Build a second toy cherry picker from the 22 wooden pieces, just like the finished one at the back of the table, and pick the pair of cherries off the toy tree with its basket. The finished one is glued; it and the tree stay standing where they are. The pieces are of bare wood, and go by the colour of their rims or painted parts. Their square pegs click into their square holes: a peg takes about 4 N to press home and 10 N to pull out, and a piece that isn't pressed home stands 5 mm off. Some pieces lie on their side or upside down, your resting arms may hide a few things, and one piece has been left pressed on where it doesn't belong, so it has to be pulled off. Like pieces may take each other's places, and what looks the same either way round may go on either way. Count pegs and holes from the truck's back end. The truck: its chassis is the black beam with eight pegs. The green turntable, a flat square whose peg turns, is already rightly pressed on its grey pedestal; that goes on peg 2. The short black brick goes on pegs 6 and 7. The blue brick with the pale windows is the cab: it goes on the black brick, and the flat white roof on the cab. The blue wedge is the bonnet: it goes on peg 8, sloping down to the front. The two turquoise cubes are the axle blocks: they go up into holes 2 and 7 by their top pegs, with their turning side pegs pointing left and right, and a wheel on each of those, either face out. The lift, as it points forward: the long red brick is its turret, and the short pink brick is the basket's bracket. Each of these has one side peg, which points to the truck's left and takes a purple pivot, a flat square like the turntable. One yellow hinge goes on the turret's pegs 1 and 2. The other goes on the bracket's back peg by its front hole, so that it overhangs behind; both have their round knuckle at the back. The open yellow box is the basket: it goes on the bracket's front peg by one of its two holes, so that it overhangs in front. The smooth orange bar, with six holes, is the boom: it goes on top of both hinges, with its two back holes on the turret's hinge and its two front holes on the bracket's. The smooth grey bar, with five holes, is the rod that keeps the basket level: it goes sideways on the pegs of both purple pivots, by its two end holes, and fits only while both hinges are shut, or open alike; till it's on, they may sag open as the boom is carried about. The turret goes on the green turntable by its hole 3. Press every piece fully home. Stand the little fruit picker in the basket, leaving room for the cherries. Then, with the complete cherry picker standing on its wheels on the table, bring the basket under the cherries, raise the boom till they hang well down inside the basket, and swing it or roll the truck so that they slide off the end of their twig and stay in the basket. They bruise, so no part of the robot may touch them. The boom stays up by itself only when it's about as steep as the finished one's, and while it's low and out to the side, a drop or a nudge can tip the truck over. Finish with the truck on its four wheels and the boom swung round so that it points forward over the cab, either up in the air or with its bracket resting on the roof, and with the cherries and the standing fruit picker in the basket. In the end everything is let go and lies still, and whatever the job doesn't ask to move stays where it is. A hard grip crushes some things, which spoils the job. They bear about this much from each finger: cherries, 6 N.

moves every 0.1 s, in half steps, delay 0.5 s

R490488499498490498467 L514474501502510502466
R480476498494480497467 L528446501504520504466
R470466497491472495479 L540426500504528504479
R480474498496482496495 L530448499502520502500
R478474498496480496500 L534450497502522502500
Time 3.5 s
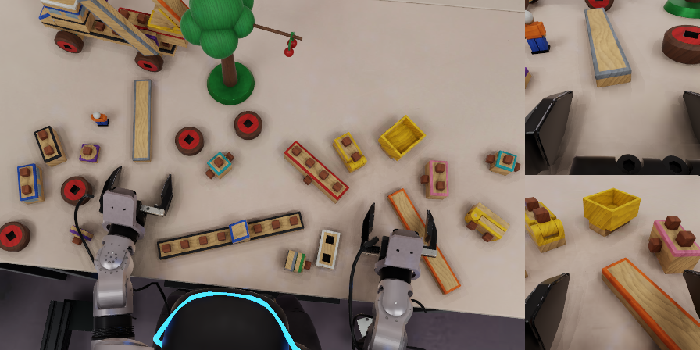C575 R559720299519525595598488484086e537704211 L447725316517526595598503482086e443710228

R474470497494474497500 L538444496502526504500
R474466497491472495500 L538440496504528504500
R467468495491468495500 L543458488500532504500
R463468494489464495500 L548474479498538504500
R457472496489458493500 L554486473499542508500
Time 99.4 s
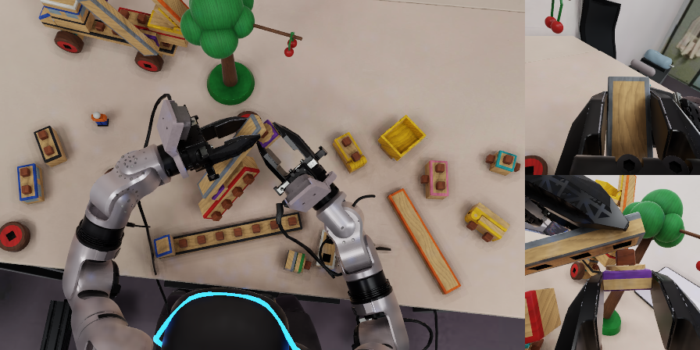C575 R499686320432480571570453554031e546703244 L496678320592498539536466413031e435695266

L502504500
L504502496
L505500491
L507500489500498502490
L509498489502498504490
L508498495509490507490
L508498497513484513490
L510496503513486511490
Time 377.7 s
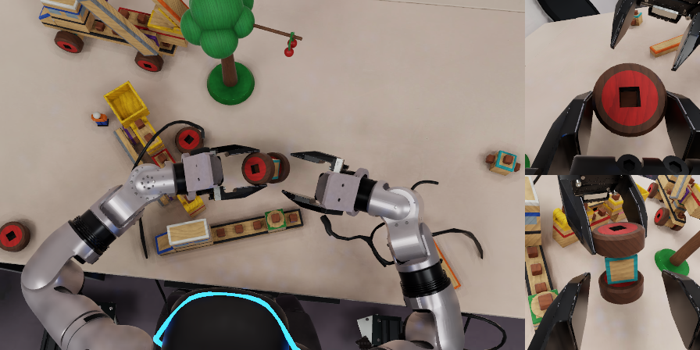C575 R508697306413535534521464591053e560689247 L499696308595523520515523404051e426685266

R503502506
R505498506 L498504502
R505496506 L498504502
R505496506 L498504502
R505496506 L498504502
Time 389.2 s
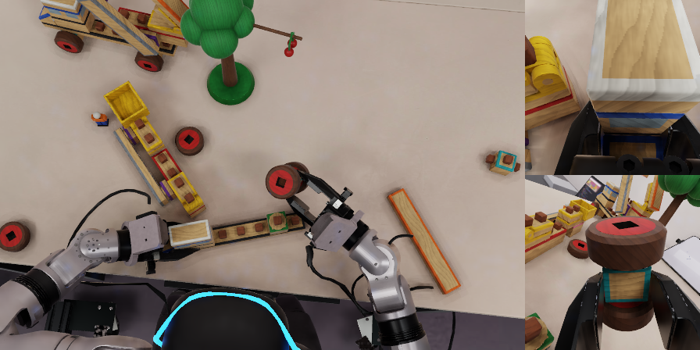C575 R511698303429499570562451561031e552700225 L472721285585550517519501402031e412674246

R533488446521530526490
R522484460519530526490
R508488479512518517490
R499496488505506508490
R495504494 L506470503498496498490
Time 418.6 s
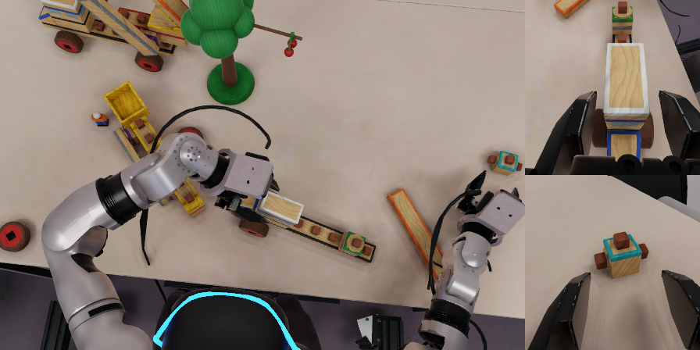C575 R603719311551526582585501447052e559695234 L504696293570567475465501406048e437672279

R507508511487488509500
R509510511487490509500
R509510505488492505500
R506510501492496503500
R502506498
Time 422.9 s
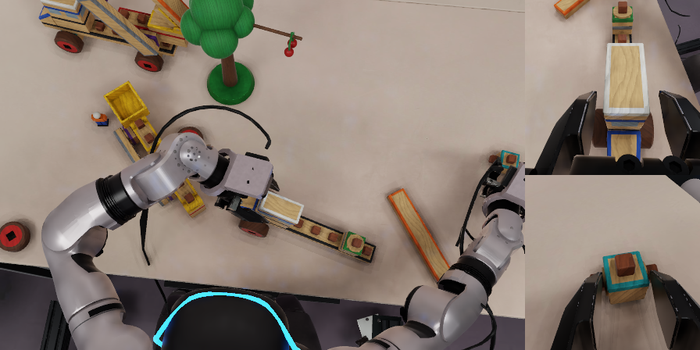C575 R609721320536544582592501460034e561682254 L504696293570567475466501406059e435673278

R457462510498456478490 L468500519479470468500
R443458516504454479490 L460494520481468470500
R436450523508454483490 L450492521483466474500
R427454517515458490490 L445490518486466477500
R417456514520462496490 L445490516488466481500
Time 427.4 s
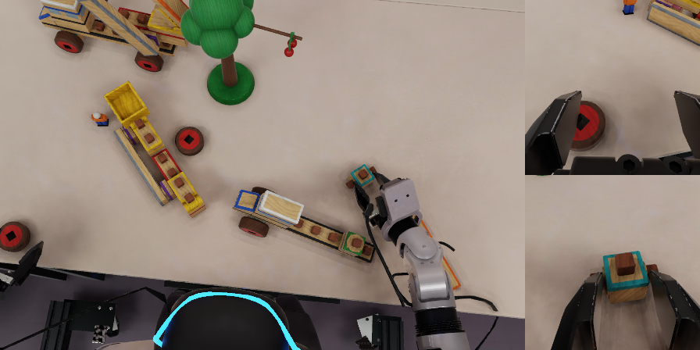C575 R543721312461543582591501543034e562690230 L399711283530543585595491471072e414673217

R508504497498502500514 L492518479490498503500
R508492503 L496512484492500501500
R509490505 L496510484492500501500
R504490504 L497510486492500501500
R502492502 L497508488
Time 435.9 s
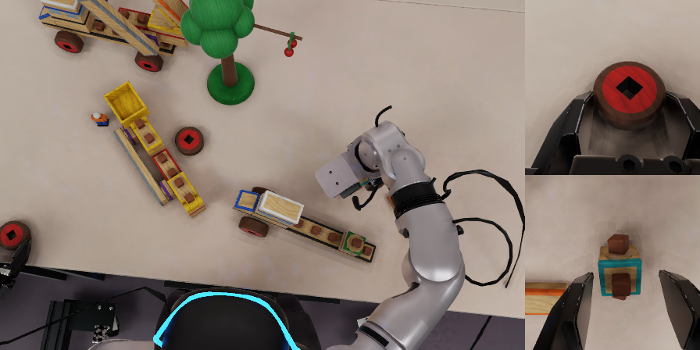C575 R543723312498600500449499586048e553667269 L391725287518548586598500479051e415683224

R506508495498500498460
R506506497500500498464
R506506495500500496469
R506506495500500496469
R508506497498500498469
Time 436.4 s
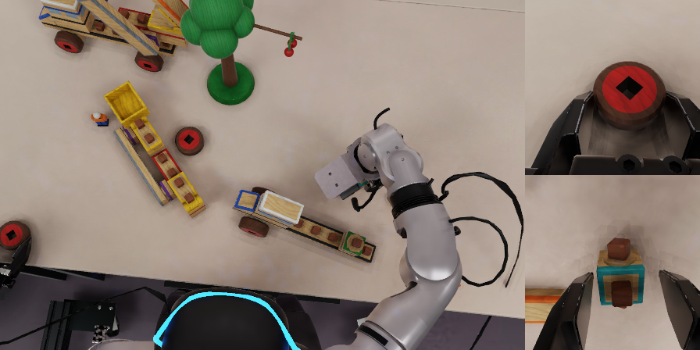C575 R543725312498600500449499586036e553668269 L391725287518548586598500479051e415683224

R508506497
R506506495
R506506495
R506506495
R506506495
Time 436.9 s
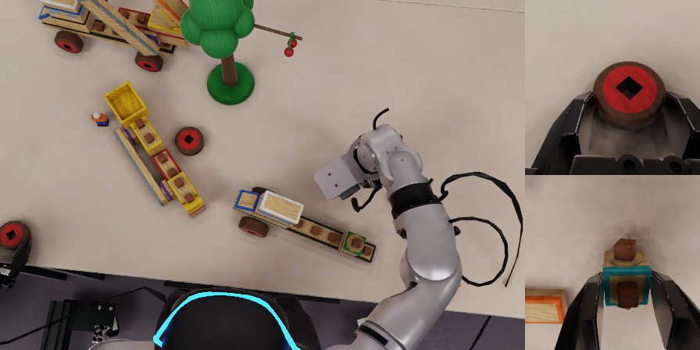C575 R543726312498600501448499585031e553668269 L391725287518548586598500479051e415683224

R506506495
R506506495e500492500
R506506495
R506506495
R506506495
R505506493
R505506493
R486464499500502504490 L528476519507506493490
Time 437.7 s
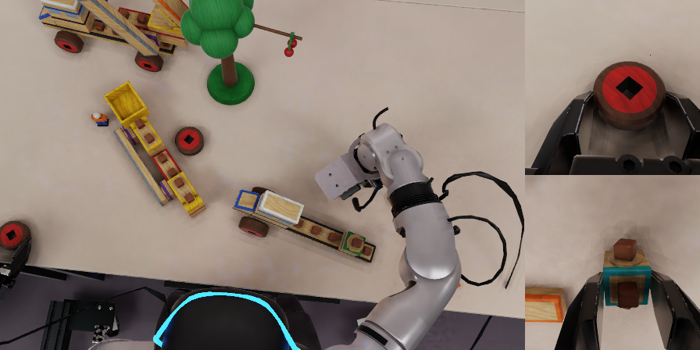C575 R543726313499600501447499585031e552667269 L391725287518548586598500479051e415683224

R468422503501504512490 L554452541513514487490
R445406510504504522490 L572454557518518482490
R427414517507504527490 L572470561520518482490
R427426515507504527490 L570490553520516482490
R447446513506504521490 L551498531513512487490
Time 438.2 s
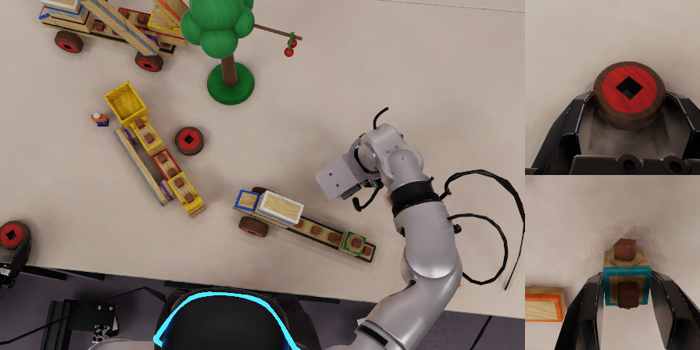C575 R544725312499600501448499586031e553665269 L392725287519548585598500478051e415683225

R443450512506502523490 L551490525511514489490
R437448512507504525490 L559476528513518489490
R423438516507504531490e489472507 L574464537518522484490
R441454510506502523490e490474505 L553474525513514489490
R442472506502502524490 L553470523513514489490
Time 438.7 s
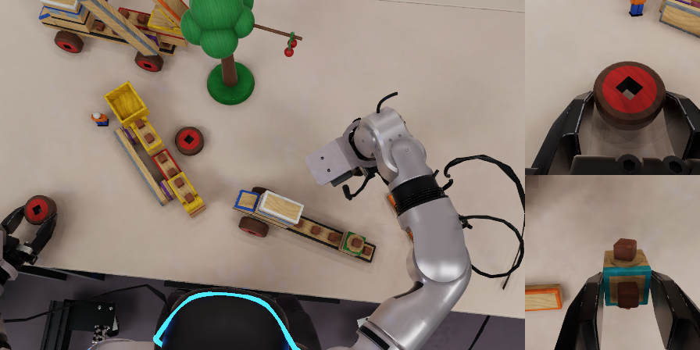C575 R534710315486599504453490588031e553660269 L406720299534534587594491466051e415684227

R438486502501504526490 L559462526515516486490
R426482505503504530490 L570452533518520484490
R442482504502504524490 L551464525515514486490
R442484502503504526490 L552462519513514489490
R436486502501504528490 L558454518515516488490
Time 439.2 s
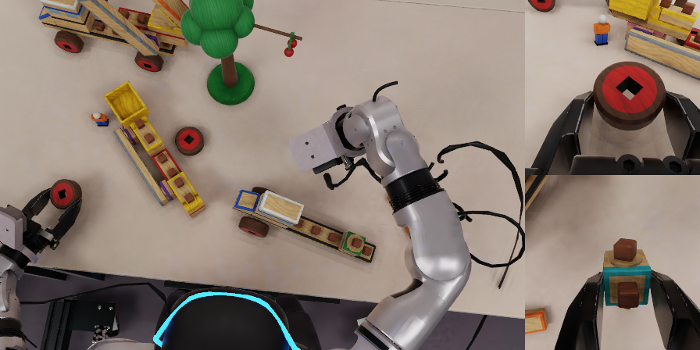C575 R523702317471595507459481589031e552657270 L417715304547525585588488455051e415686229

R426486501501504532490 L572442521519522486490
R442484502501502526490 L552456515515516490490
R448484499501502526490 L551456509515516490490
R441484496499504528490 L557448504517518490490
R431484495497504532490 L571434507521522488490
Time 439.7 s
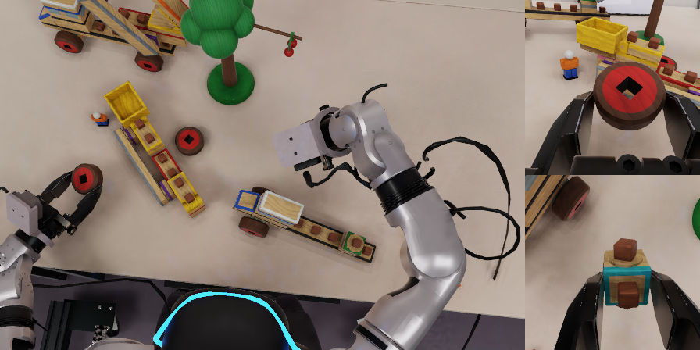C575 R512702317456589509468475591031e551658271 L429708309558512580581486443051e416688232

R447482495498502524490 L553450505515516490490e507512511
R449480495498502524490 L553450503515518490490e507514513
R447480493497502528490 L554444501519520490490
R437480488495502533490 L568432499523524492490
R451478491499502526490 L550452497515516492490
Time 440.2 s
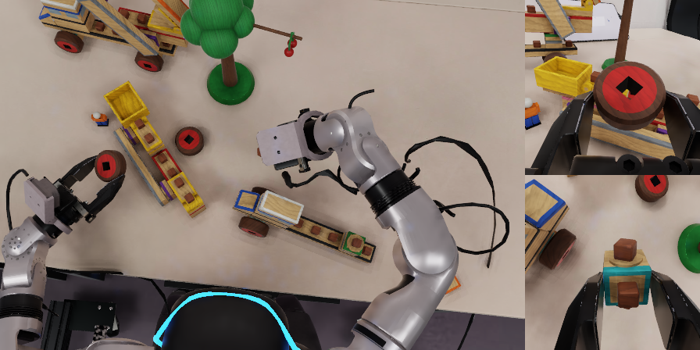C575 R501702317441580510477472593031e549662272 L441698311569500572572488431051e416689235

R453470489496502524490 L551454489516518494490
R452464487495502527490 L551448485518520494490
R450462485493500529490 L557440482519522492490
R457464488494500525490 L547450483515518492490
R461462488496500522490 L543464486514514495490
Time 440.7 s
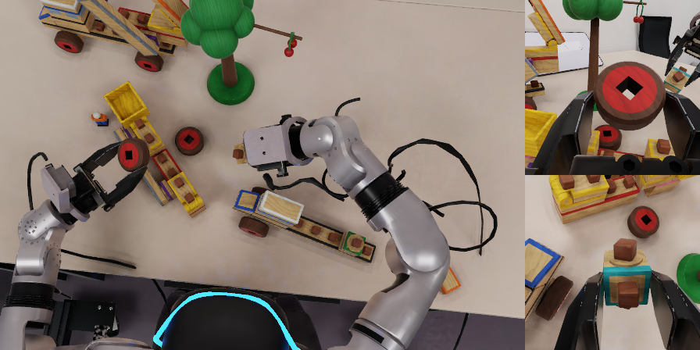C575 R491701315429570509485472595031e548665272 L452688312578488562561492422051e417690239

R467460487496500521490 L539474490514512495490
R468462485496498521490 L539480492512512495490
R473464489496498519490 L533482493512510497490
R475468490497498514490 L527484493510508497490
R477470490499498512490 L525484493510508497490
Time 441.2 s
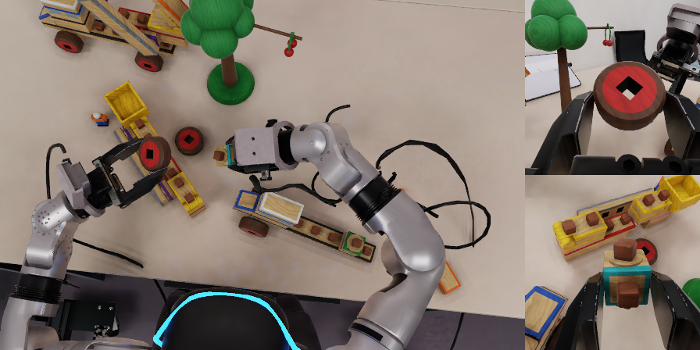C575 R484698313420560508491476597031e548667272 L461680310584481551552498414051e418691242

R479472490499498512490 L523484494510508497490
R479470490499498514490 L523484492510508497490
R479470492499498514490 L523484492510506497490
R481474492499496510490 L519484494508506497490
R485478493501496508490 L514486495506504497490
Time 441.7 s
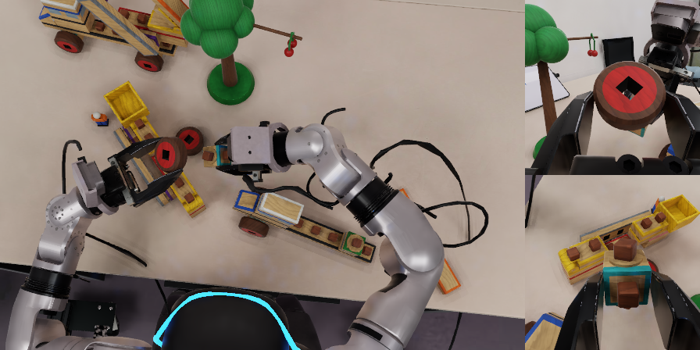C575 R481694311416554507494479598031e548668272 L467679309586477545547501411051e419692244

R489482495501496506490 L508488495506502497490
R492480497503498506490 L506488495
R492480497503498506490 L506488495
R492480497503498506490 L506488497
R494484499 L504490498
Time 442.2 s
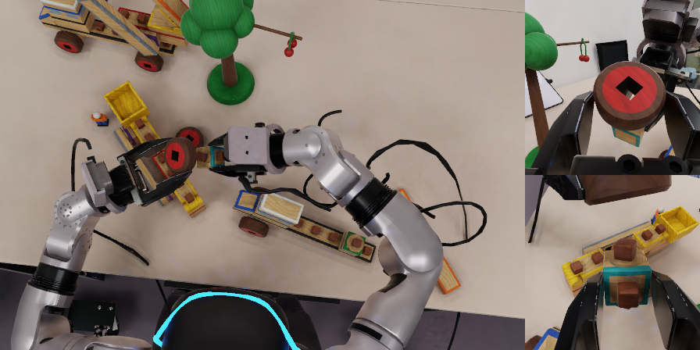C575 R478692311414550506495480598031e547668273 L470678308588476542544503410051e420693245

R496490498 L502492500
R496494498 L502496500
R498496500
hold
hold
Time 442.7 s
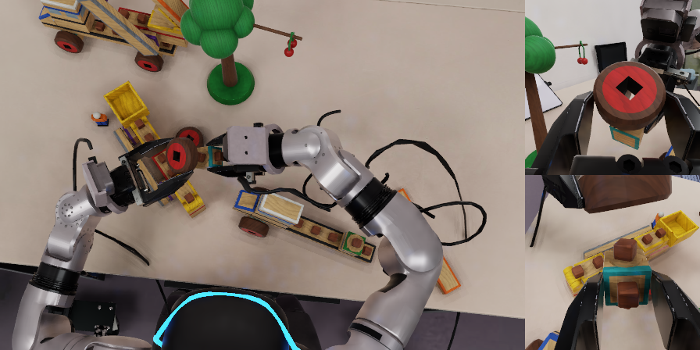C575 R478691310413548506495480598031e547668273 L470677308588474541543504410051e421694246

hold
hold
L500506498500500498490
L502512498500500496490
L502518498499502494490
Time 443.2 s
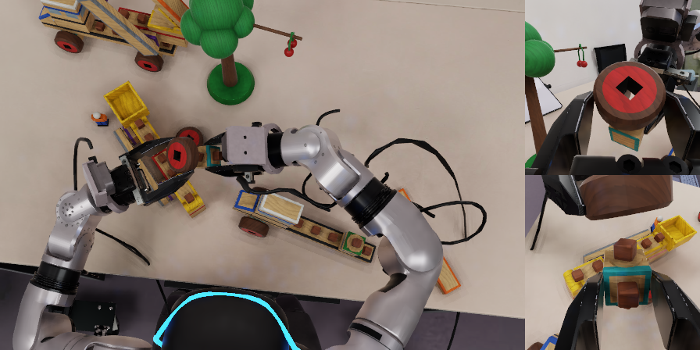C575 R477690310412548506495479598031e547668273 L471677308588474541543505410051e421694246

L502522498
L502522498498502496490
L502518498
L504520500
L506520501
L508520501
L506514499
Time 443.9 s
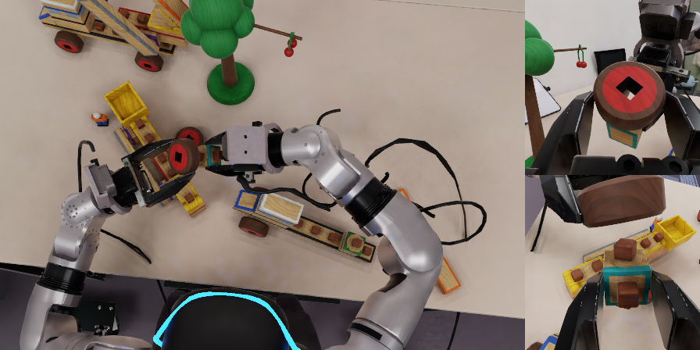C575 R478690310412548506495479598031e547668273 L471679308587470540543504410051e423696246

L504508500
L502504500
L502504500
L502504498
L504502498
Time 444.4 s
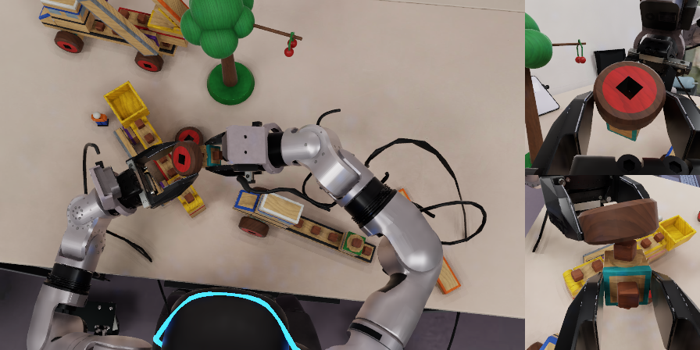C575 R477690310412548506495479598031e547668273 L472682308586470541543503410051e424697246

L508500495
L510498495
L510498497500498502490
L510500497501496506490
L508500499502490516490
L508500501502486524490
L507498507504490520490
R498500496 L503496512503494512490
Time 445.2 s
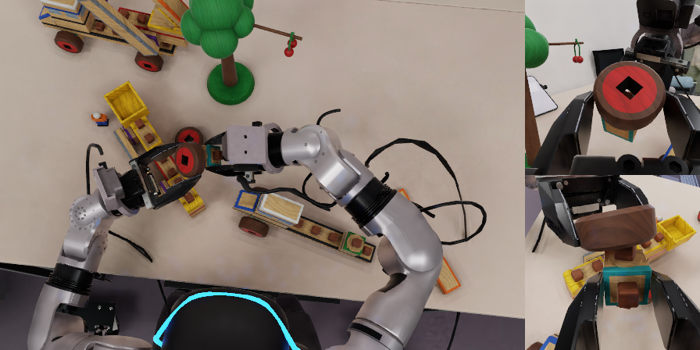C575 R478690310412548506495479598031e547668273 L473681308586470541543503410051e424697245

R496500496 L501496510
R495500494 L501498506
R498500496
R498500496 L500500502490506505490
R498500496 L500502504479510510490
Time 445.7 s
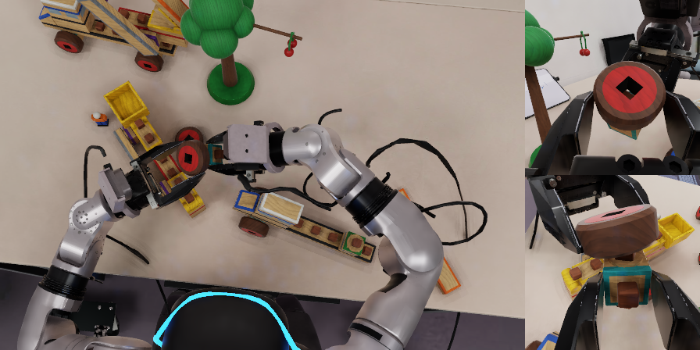C575 R478690311413548507497479598031e547667273 L474681309586479547549510414051e422695245

R498500496 L502506502471514511490
L502508502469512511490
L502508498479508506490
L501508494488504503490
L500508496
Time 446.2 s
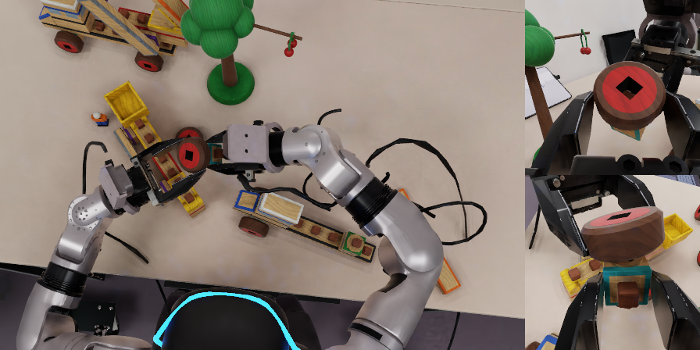C575 R478690311412548507496479598031e547668273 L474681310588485545547509412051e421694246

L500506498
L500504498
L500504498
L500504498
L500504498
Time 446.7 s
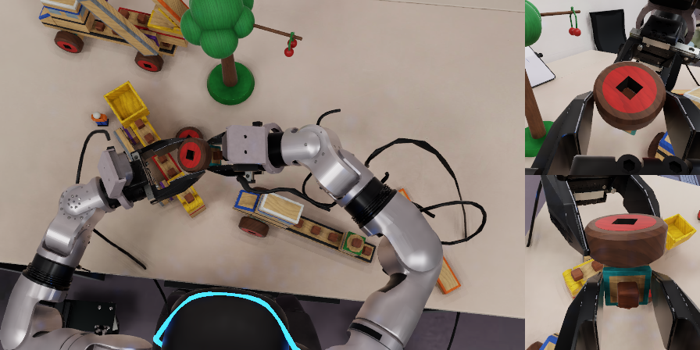C575 R478690310413548506495480598031e547668273 L475682309591494542542500409051e418689248

hold
R498496500 L500506500
R496494500500498502490 L500510500496500500490
R494490499 L502512500494500501490
R494486499502498504490 L502514500494500503490
R494484499502498504490 L504514500494500503490
R492480497505498506490 L504516500492500503490
R490478497505496508490 L504520500492500503490
R485474495505496508490 L504520500492500503490
R488476497505496508490 L504520500492500503490
R488476497505496508490 L502518502492500503490
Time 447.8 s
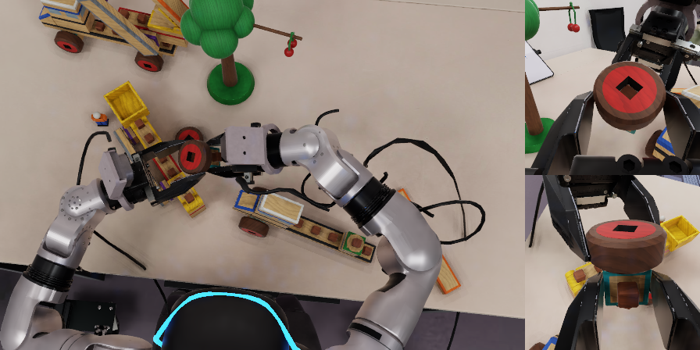C575 R477690310412548505494480598031e547668273 L475683309591494542542498409051e418689248

R488476497505496508490 L502518502492500503490
R490476497505496508490 L502518502492500503490
R490478497505496508490 L502518500492500503490
R490478497505496508490 L502518500494500503490
R488476497505496508490 L500518500494500503490
R488478497505496508490 L500518500494500503490
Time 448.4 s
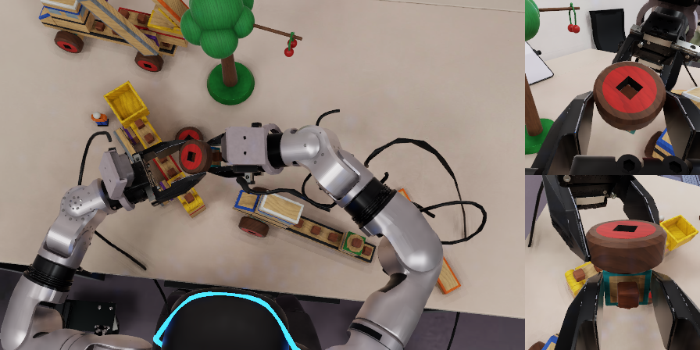C575 R477690310413548505495480598031e547668273 L475683309591494542542498409051e418689248

R490478497505496508490 L500518500492500505490
R490478497505496508490 L502518500492500505490
R490478497503496508490 L502520500492500505490
R490480497503496506490 L502520500492500503490
R490480497503496506490 L502520500492500503490
R496492498500500502490 L500510498496500504490
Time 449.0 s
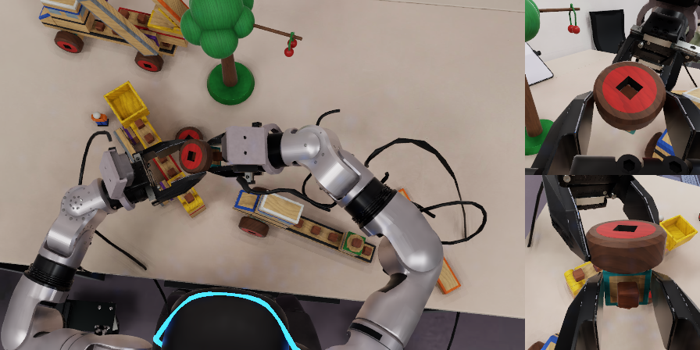C575 R477690310412548505495479598031e547667273 L475683309591493542542498409051e418689248

R502504502498502498490 L498500498498500504490
R502504500 L500502498
L500504498
L500506498498500502518
L500508498498500502518
L500506500498500502516
R511512509498506496490 L498496502
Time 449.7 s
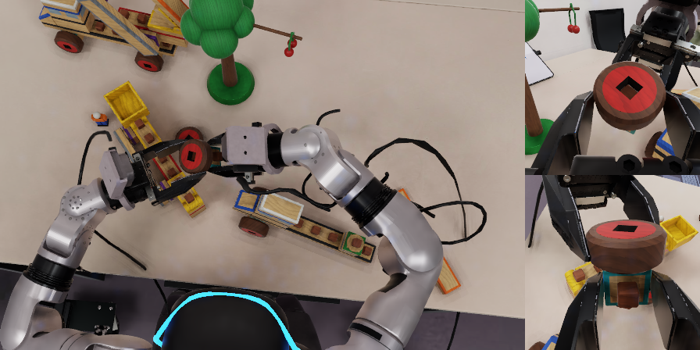C575 R477690310412548505495480598031e547667273 L475682309591495542542498409051e418689248

R511512507498506496490 L498496502
R509510505 L498496502
R506510503
R522508514495514507490 L492490499
R537508524491528515490 L485484495
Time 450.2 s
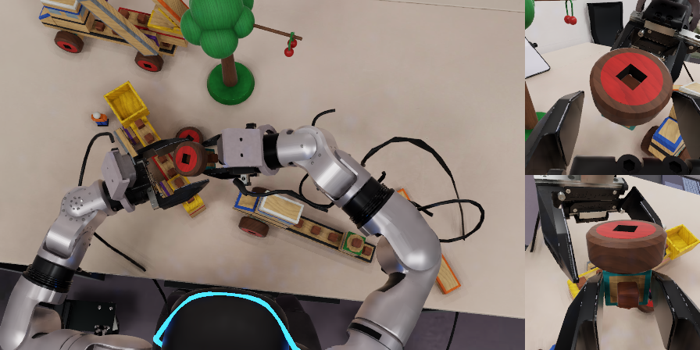C575 R476689309412546504493479597031e547668273 L475684309591497541541496409068e418689248

R549500531490536521490 L471468487
R549490529490536521490 L462454482
R557488530492538519490 L472478497493498511500
R563490528492540517490 L485506514484496524500
R569488525491542515490 L494532525477494534500
